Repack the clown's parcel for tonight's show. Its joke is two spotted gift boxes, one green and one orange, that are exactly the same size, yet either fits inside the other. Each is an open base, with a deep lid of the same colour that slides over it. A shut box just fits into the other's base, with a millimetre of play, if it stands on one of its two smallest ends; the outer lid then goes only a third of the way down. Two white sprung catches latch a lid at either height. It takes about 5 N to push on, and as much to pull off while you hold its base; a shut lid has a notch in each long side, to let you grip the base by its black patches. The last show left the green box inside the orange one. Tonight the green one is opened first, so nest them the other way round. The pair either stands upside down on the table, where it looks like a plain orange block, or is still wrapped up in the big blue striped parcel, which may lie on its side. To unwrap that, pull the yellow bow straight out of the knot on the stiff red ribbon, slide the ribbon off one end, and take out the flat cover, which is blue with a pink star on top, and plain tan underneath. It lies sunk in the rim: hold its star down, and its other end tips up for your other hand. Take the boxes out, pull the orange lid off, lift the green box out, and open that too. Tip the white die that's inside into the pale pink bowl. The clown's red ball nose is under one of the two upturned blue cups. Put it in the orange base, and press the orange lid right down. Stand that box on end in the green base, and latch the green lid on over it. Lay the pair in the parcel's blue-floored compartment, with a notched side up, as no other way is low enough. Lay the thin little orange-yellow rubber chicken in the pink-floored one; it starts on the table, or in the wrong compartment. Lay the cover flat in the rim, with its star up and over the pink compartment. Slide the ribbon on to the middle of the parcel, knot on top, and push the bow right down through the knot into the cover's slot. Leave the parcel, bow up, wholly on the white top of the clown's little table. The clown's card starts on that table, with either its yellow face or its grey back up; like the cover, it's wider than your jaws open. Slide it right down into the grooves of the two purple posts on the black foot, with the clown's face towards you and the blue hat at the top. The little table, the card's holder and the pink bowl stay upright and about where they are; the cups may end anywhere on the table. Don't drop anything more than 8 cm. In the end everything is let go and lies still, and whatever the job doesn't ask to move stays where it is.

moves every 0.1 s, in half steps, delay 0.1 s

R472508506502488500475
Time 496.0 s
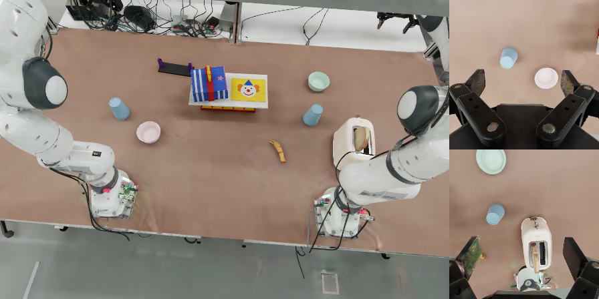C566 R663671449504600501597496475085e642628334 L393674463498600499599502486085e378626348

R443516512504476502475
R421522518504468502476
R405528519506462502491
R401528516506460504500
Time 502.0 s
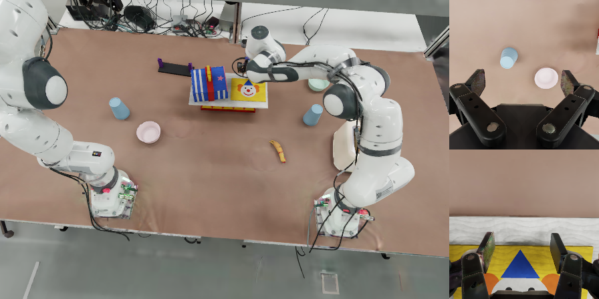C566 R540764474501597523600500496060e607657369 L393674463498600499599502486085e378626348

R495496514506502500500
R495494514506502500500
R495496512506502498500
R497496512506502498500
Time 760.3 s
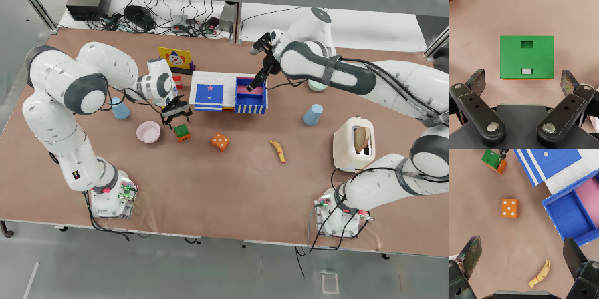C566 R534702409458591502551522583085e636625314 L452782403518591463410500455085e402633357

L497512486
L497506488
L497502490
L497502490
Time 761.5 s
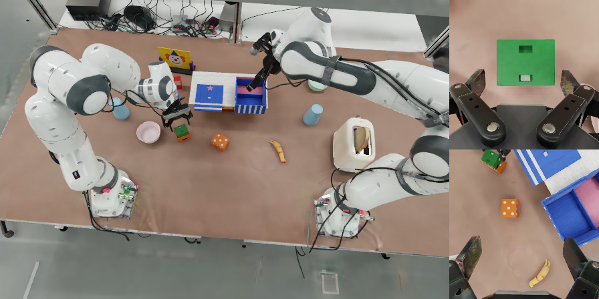C566 R534702409458591502551522583085e636625314 L452784402517591463410499456085e403634357

L498496500
L498494500
L498494500
L498494500
L498494500
L498494500
L498494500
L498494500
L500494500
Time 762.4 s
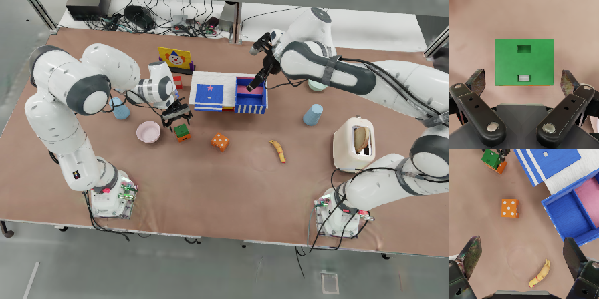C566 R534702409458591502551522583085e636625314 L452784402518591463410499456085e403634357

L500494498
L500494498
L502494498
L502494498
L502494498
L500494498
L500494498
L500494498
L500494498
L500494498500500498460
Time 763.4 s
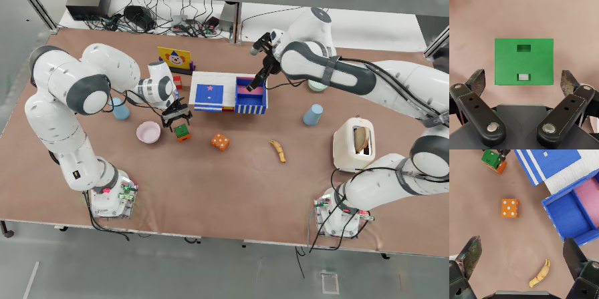C566 R534702409458591503551521583085e636625314 L452784402518591463410499456085e403634358

L500494498500500498460
L500494498500500498460
L502494498500498498460
L502494498500498498460
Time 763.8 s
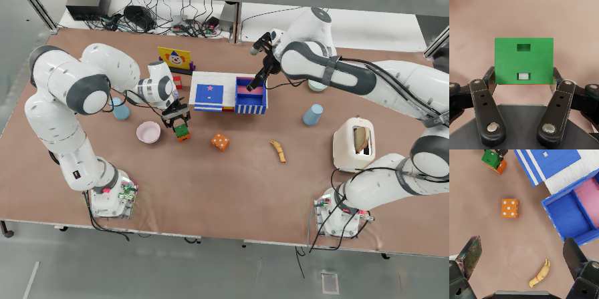C566 R534701409458591503551521583085e636625314 L452784402518591463410499456060e403634358

L502494498500500498460
L502494498500500498460
L502494498
L502494498
L502494498
L502494498
L502494498
L502496498
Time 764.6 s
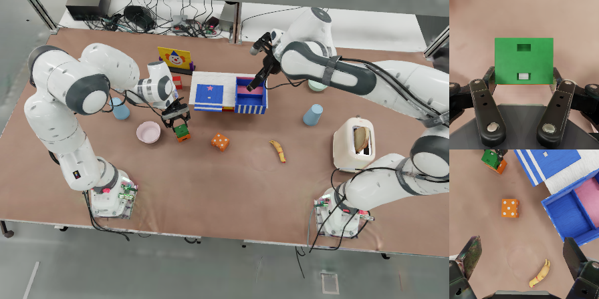C566 R534701409458591503551521583085e636625314 L452784402518591463410500456060e403633358

hold
hold
hold
hold
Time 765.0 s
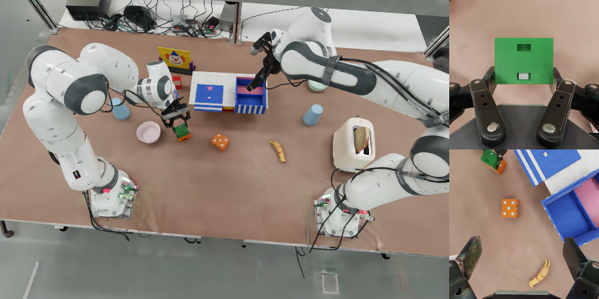C566 R534701409458591503551521583085e636625314 L452783402519591463411500455060e402633357

R496504500501486490500 L500478500
R494506498502474480500 L500456500
R486506501504464472500 L500434500
R473504508504458470500 L496418496
R463510515504454468500 L494404496496496504490
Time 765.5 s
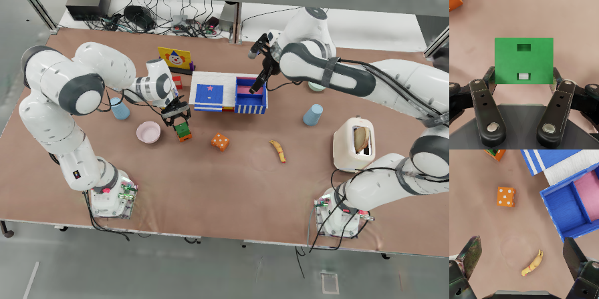C566 R536702407467595501545515588085e635625315 L453779402521591464410503456060e399631355

R459514521502452468500 L496398498496494504490
R462516523500462476500 L492424499496494506490
R462514523498466480500 L506430502498490506490
R465514521499468482500 L520434504498484506490
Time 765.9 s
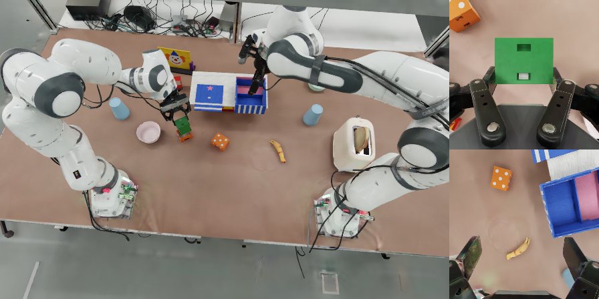C566 R534702407483598499530507595085e629626321 L455765402523590463411504454060e389628351

R467512517501468482500 L535430507496480504490
R469510514501472486500 L531442508496484506490
R459514513499480492500 L539436511496484504490
R453518514498486496500 L547434512494482504490
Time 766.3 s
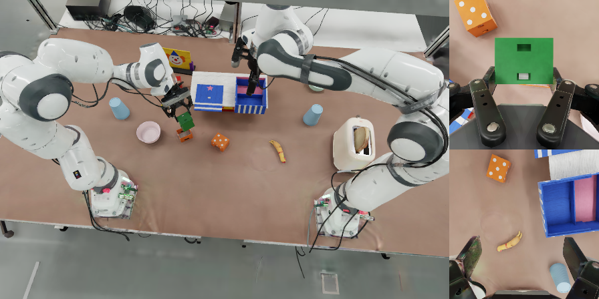C566 R532703408491600499520503598085e625627326 L460756403528589465416506447060e384627347

R447522514496488498500 L557426516492478503490
R455522513496490498500 L547440512494482502490
R459520513494500504500 L555440512490480501490
R463518513495510512500 L563440511486476499490
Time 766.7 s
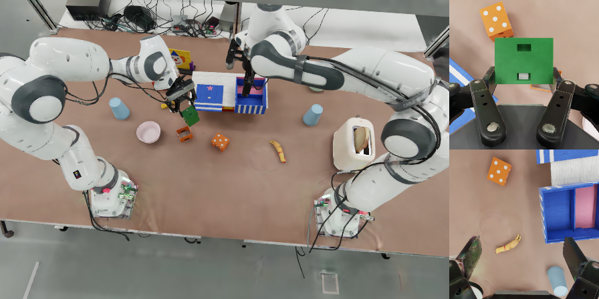C566 R527705408492600499518503598085e622628328 L466747404532588466420506440060e382626346

R463514513493518519500 L573434513482474497490
R465512509493516519500 L561446511486478499490
R468516504492520523500 L567448513480478496490
R470516502490526527500 L573448515473476492490
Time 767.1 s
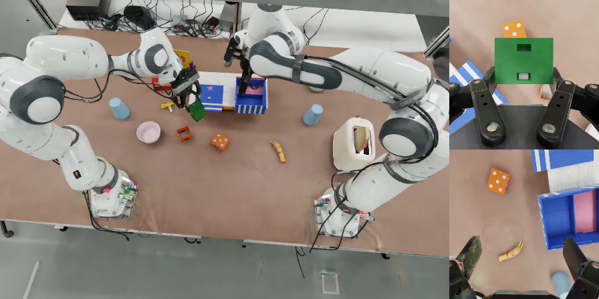C566 R524706410487599499524504597085e621628329 L474738405540585465428506431060e382626345

R476516500490524527500 L567456515473478492490
R482512497492530531500 L570462521469478490490
R484508495493534535500 L574470526465478487490
R485506493493540537500 L577478530458480481490
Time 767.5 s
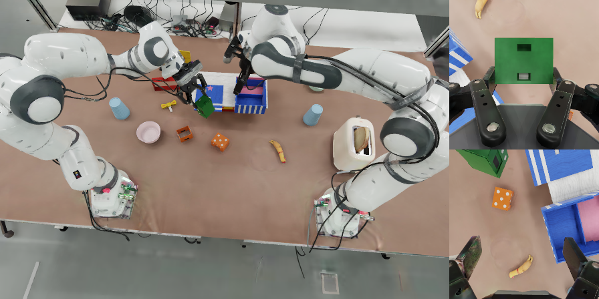C566 R520708411476597499536510593085e623628328 L483729405552576461436504423060e382626346

R489506491493542539500 L575486534456482479490
R495506492494530529500 L571494535458486477490
R501504492495518518500 L569502535458488475490
R502502494495508510500 L565506531460490473490
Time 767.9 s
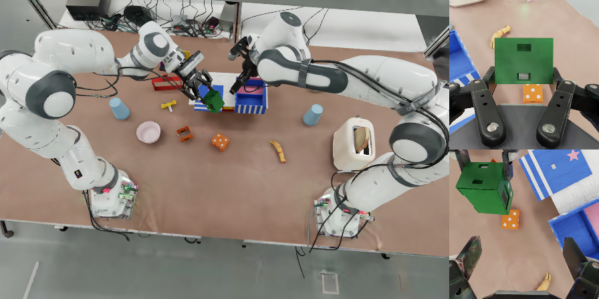C566 R518708411462592503549518585085e626627324 L493722406567557453445496417060e387628350

R498500496497504508500 L562510529460492471490
R496500500496504506500 L558514530460494469490
R496500500496504506500 L554516528460496469490
R496500500496502506500 L542522525470500480490
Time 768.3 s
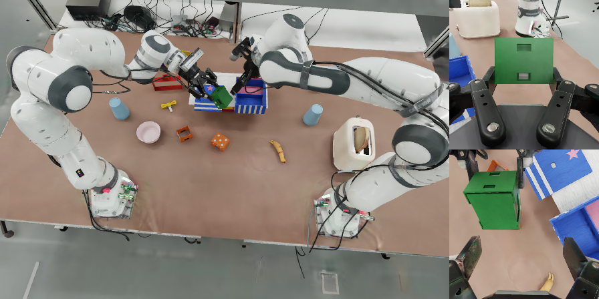C566 R519708410461592503551519584085e627626323 L500718408579533449449489415060e394630356

R496500500496502506500 L540526523475500482490
R496500500496502506500 L542522519475502482490
R494500500496502506500 L539520515475502482490
R494500500496502506500 L531526514481502489490
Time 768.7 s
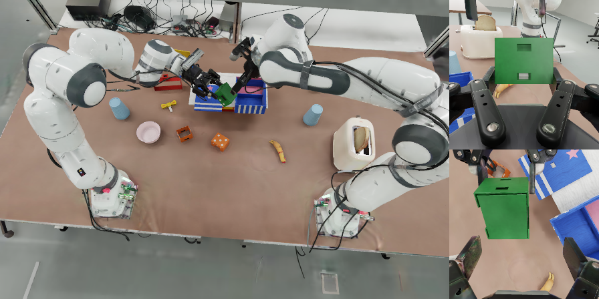C566 R519708410461592503551519584085e627626323 L504717409584516448450485415060e400634362

R494500498496502506500 L529528514483502489490
R494500498496502506500 L529526512481502489490
R494500500496502506500 L531522512479502486490
R494500498496502506500 L531526512479502486490
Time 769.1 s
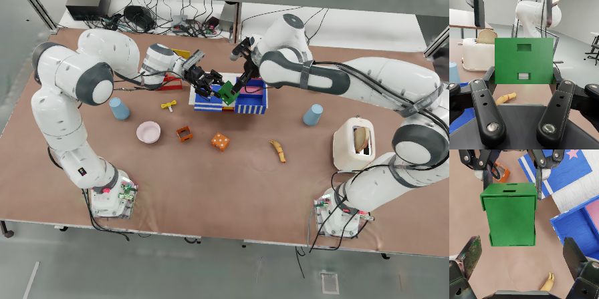C566 R519708410461592503551519584085e627626323 L507716410586505449450482415060e403637366

R494500498496502506500 L527532510483504489490
R494500500496502506500 L521534508488506495490
R494500500496502506500 L517534509492506501490
R494500498496502506500 L515530507494506502490
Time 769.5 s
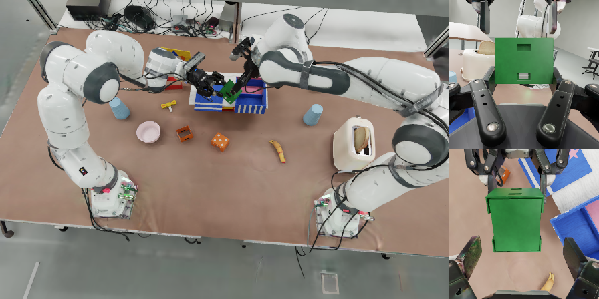C566 R519708410461592503551519584085e627626323 L509716411586496450450480416060e405639369

R494500498496502506500 L513528507494506502490
R494500498496502506500 L512528505494506502490
R494500498496502506500 L512528505494506502490
R494500498496502506500 L512530503494506502490
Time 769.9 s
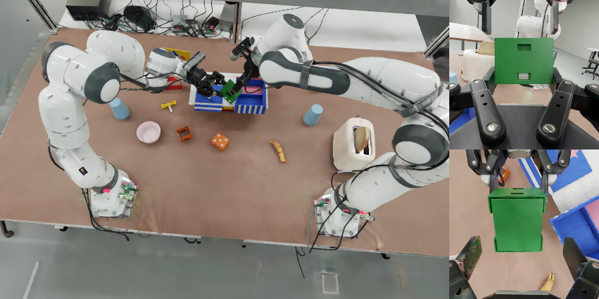C566 R519708410461592503551519584085e627626323 L509716411586496450450480416060e406639369

L512530503494506502490
L512530503494506502490
L510530503494506502490
L510530505494506502490
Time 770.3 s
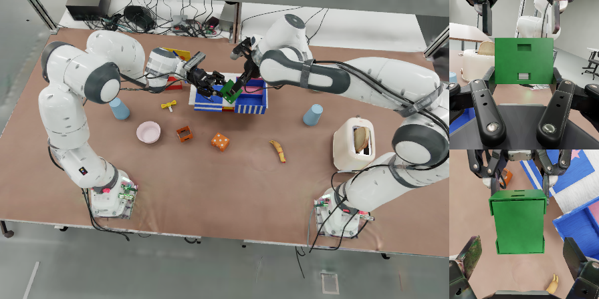C566 R518708410459591502552522582085e627626323 L509716411586496449450480416060e406640369

L510530505494506502490
L510528505494504504490
L508528503494504504490
L508526503494504504490
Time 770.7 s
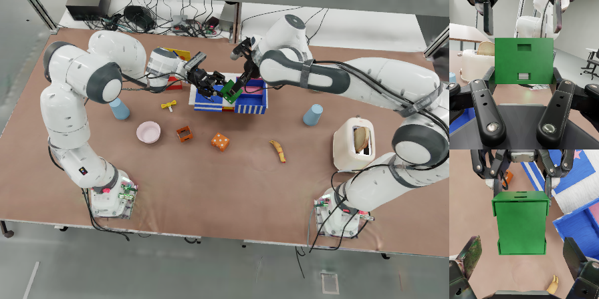C566 R518708410458591502551522583085e627626323 L510717411586495449449480416060e406640370

L508526503494504504490
L508526503494504504490
L508526503494504504490
L508526501494504504490
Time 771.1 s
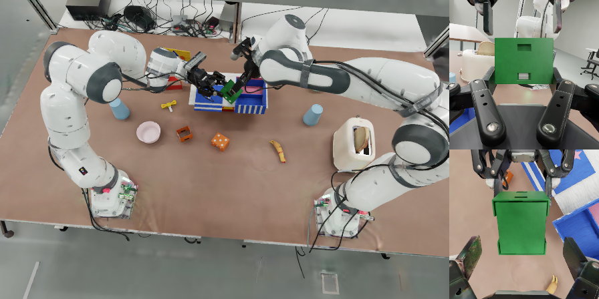C566 R518708410458591502551521583085e627626323 L510717411586495449449480416060e407640370

L506524502494504504490
L506518502496504502490
L504510502
L502504502
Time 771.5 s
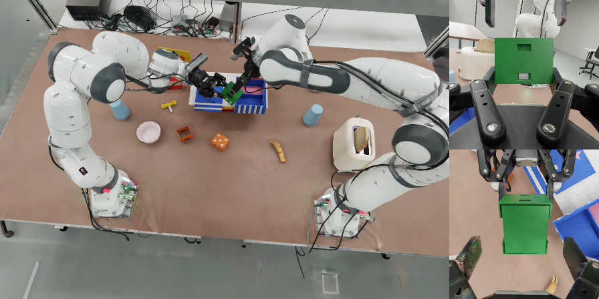C566 R518708410458591502551521583085e627626323 L511719412585496448448479417060e408642371

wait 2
L500504500
L500506498
R496512500 L500506500
R490522503 L500504500
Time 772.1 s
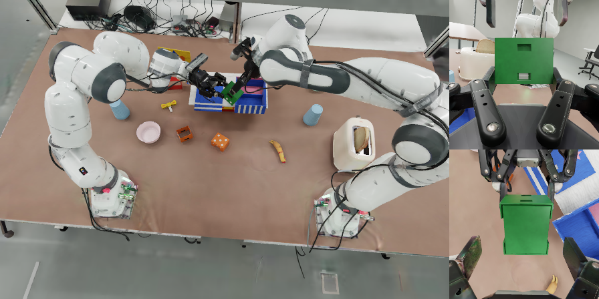C566 R518708410458591502551521583085e627626323 L511719412585495448448479417060e408642371

R486530503
R484534503
R480532504
R480526505
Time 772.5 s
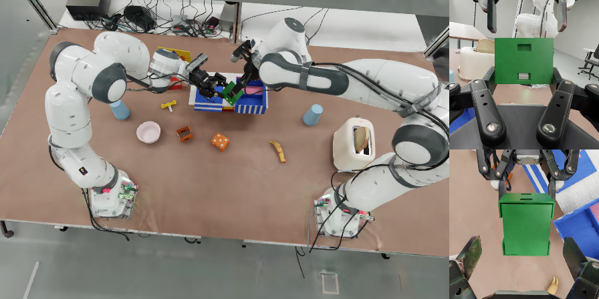C566 R518711409458591503551521583085e627626323 L511720412585495448448479417060e409642372

R479526508498498502500
R479526510
R477528510
R477530510
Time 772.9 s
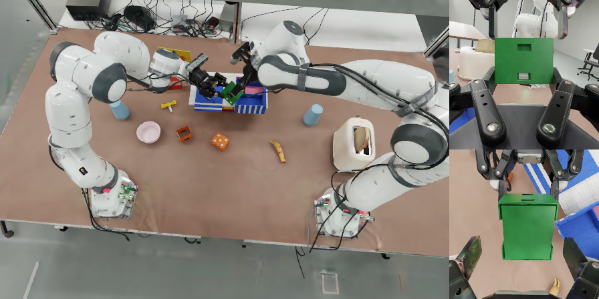C566 R517713409457590502551522583085e626627324 L511720412585495447448478418060e409643372

R479526508
R481520507
R482516505
R482512505
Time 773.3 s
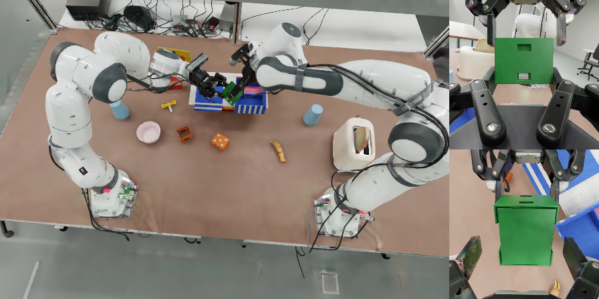C566 R516715410457590502551522583085e625627325 L511720412585495447448478418060e409643372

R482512505
R482512505
R482512505
R482512505
R484510505
R486506505
R490500505
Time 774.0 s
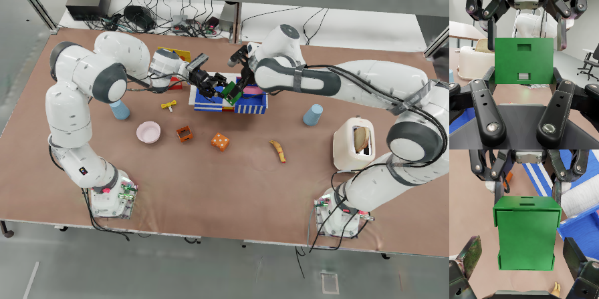C566 R515717410458591502551522583085e625627326 L511720412585495447448478418060e409643372

R492494507
R492492507
R492492507
R494494506
R494494504
R494494504
R494494504
R494494504
R494494504
R494496504
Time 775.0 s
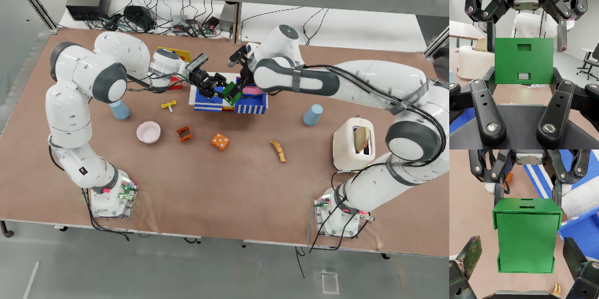C566 R515717410457590502551522583085e624627326 L511720412585495447448478418060e409643372

R496498504
hold
hold
hold
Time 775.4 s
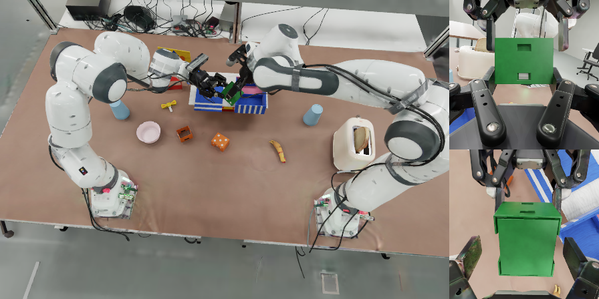C566 R514717410457590502551522583085e624627326 L511720412585495447448478418060e409643372

hold
hold
R504500498
R502500498498500498460
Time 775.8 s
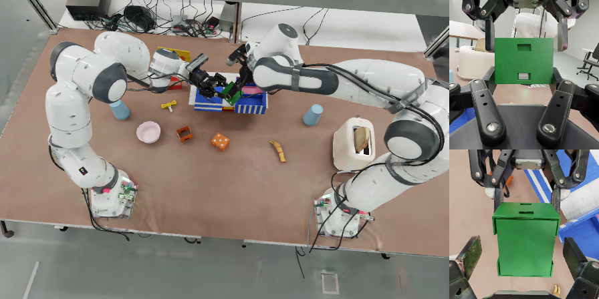C566 R514717411457590502551522583085e624628327 L511720412585495447448478418060e409643372

R502500498498500500460
R502500498498500500460
R500500500500500500460
R500500498500500500460
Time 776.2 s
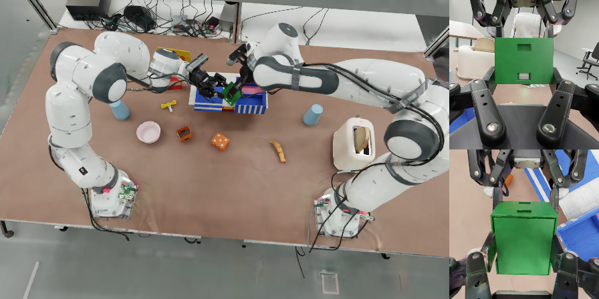C566 R514717411457590501551523583054e624628327 L511720412585496447447478418060e409643372

R500500496500500500460
R500500498500500500460
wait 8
R506490498 L496510500
R510478497 L490522501
R514470497 L486530501
R518464497 L484536501
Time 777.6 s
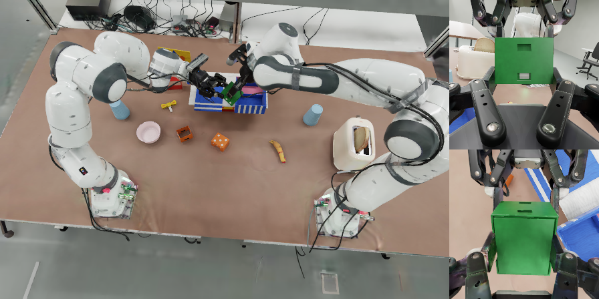C566 R514716411457590501551523583054e624628327 L511720412585496447447478418060e409643372

R520462496 L482544501
R520464496 L482544501
R522464494 L482542499
R521464492 L484540497
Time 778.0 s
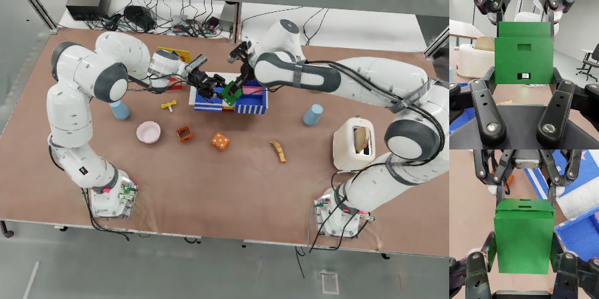C566 R515714411457590501551524583054e624627327 L509722412585495447448477418060e409643373

R521462490 L484540497
R521462490 L482542497
R519466491 L484538497
R519470493 L486538497
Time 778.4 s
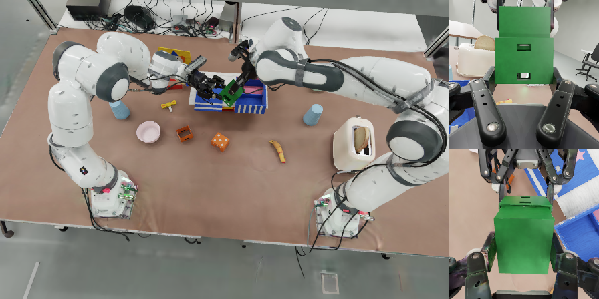C566 R516712411457590500551524583054e625627326 L509724412585495447447477418060e410644374

R517474491 L488534497
R515478491 L490528497
R516484493 L492520495
R514488495 L491516493
